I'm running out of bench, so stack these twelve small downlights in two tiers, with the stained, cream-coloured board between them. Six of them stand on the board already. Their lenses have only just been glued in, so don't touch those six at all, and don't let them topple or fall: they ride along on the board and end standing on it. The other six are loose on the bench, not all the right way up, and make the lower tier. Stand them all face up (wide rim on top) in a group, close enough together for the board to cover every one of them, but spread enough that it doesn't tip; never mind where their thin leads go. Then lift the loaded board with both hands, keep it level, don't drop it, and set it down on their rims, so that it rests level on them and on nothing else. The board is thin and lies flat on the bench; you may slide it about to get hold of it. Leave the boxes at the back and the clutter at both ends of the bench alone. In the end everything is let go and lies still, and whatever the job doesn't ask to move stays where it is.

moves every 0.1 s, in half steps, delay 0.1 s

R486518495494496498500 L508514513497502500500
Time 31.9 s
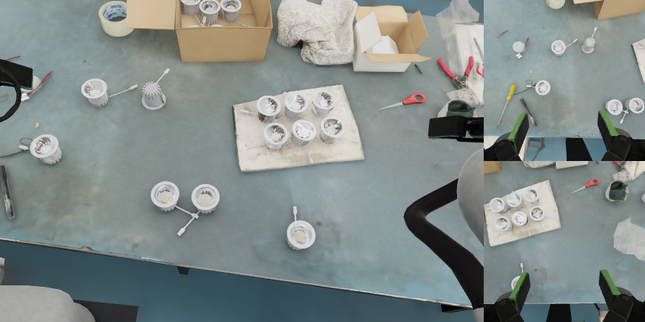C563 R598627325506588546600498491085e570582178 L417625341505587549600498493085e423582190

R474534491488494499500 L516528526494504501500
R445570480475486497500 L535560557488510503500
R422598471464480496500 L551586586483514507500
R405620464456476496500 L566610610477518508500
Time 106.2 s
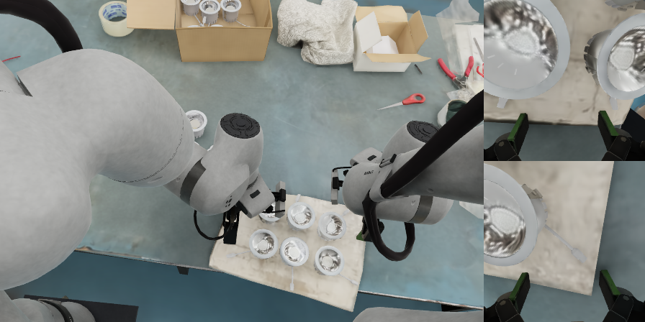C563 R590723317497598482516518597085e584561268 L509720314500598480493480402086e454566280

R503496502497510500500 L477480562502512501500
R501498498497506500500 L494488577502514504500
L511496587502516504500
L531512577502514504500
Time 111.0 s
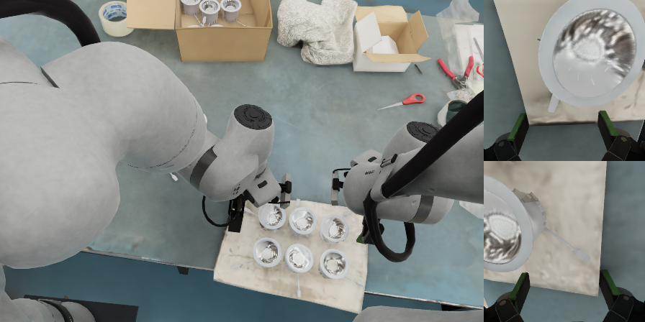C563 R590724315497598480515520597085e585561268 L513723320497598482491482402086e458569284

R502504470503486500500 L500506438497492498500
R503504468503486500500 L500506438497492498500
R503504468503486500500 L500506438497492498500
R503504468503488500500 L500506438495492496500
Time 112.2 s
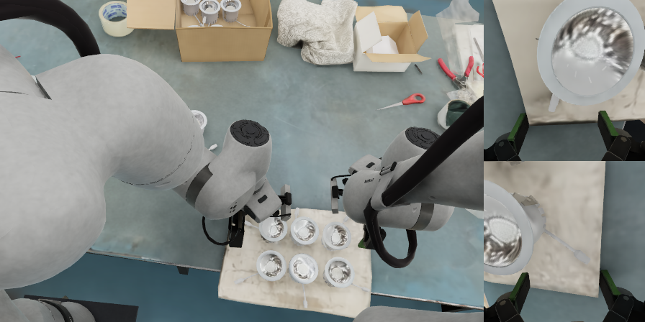C563 R590724312498598481508520598085e584560267 L513723312498598482497482402086e457567281

R504502478 L500506466
R501502481 L499506470
R502502487 L499506474
R501502491 L498504482
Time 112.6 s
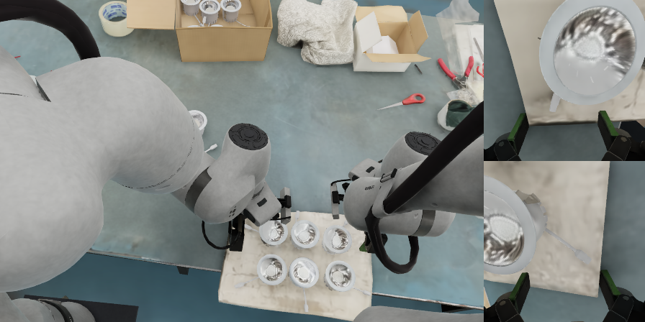C563 R590724310499598481506519598085e584560266 L513723310499598481498481402086e457567280

R501502496 L498504489
L499502494
hold
hold
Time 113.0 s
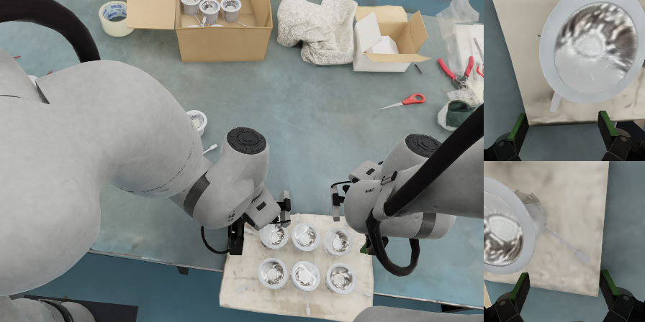C563 R590724309500598481505519598085e584560265 L513723308500598481499481402086e457567280

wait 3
R500498507 L500500507
R501496516 L501496516
R509470514498506503500 L494472515497496498500
R518446513495510506500 L484446515494492495500
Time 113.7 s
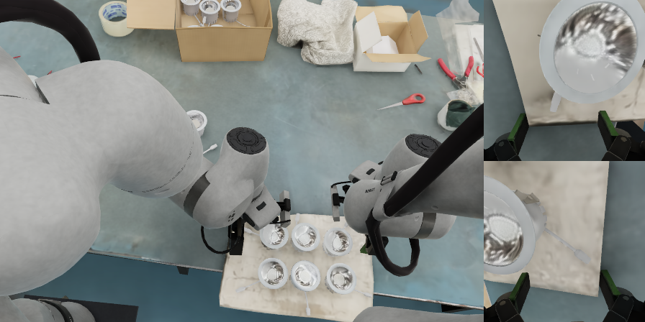C563 R590724309500598481505519598085e584559265 L513723308500598481499481402086e457566279

R531432508487528515500 L471432513482474487500
R541424508481544523500 L457422516475460480500
R542434510477556528460 L453430518470448473460
R537446517477562532460 L455444522468444469460
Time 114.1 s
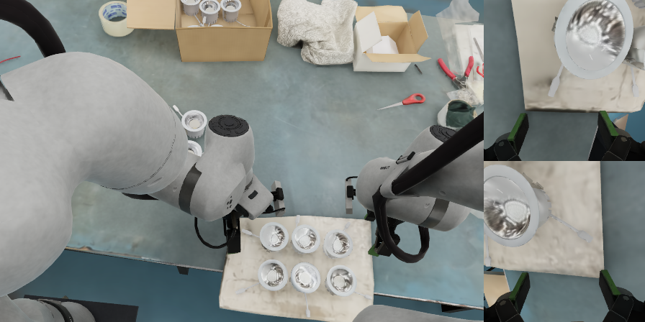C563 R594717306490596473518528594084e583558260 L510718306509595471512470405085e452564277

R529464521475564534460 L463460520468442469460
R521478525474566536460 L473472520466440468460
R516492526473566537460 L481480516466440468460
R513500527473568537460 L485484514466440468460
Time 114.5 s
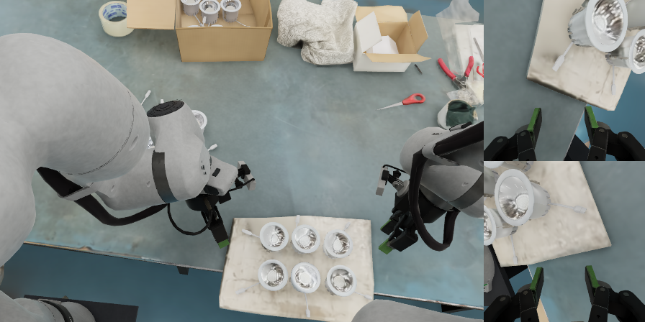C563 R599712303466588468540545580048e588558260 L504714305533585460534450421051e445561277

R510504520470568538469 L490486503466440468467
R507504515469570537478 L494490495466438468476
R499504492469570537487 L499494477465438467485
R491504471469570537500 L503498462465438467494
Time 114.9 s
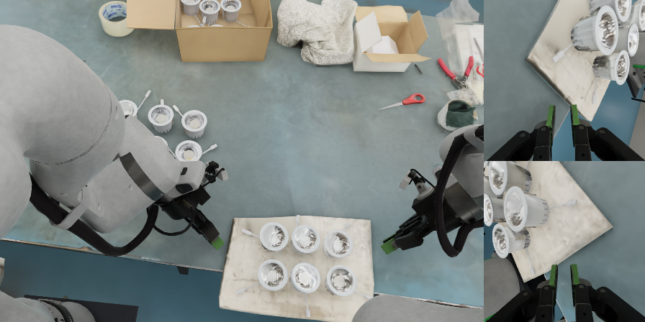C563 R600713298438574473555565552012e598563266 L503713299561569461548428450013e442562280

R483502448469570537500 L504500451465438467500
R476502434470570535500 L504502446466438468500
R471500420470570535500 L502502440473448473500
R469500416470570535500 L498502434481460479500
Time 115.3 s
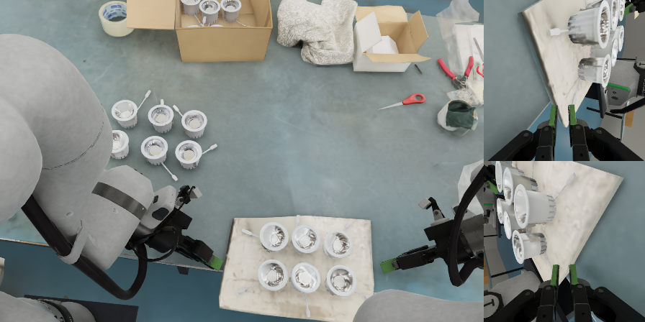C563 R596714284419557486554581522012e607566267 L503714285580552471548415480013e442564285

R474500417476558527500 L497502439492476484500
R481502420483544520500 L499500447498486489500
R489500433489526512500 L504496478501492491500
R496500440495514506500 L508494503503494492500
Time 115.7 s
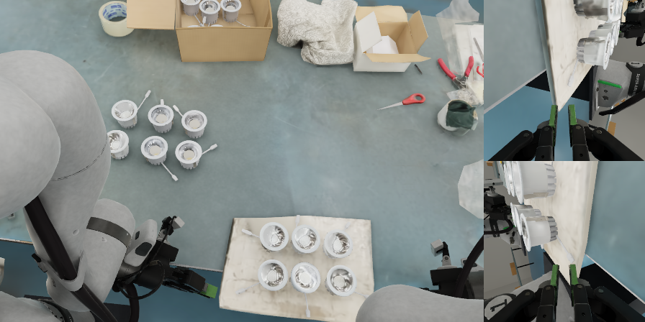C563 R591715268411546501546589499012e614568263 L501716272585548476546412489013e444566288

R506500467 L514492522503496492500
R511502491 L516492526503496492500
R516502505 L514492528503498492500
R517504510 L514494528502498494500
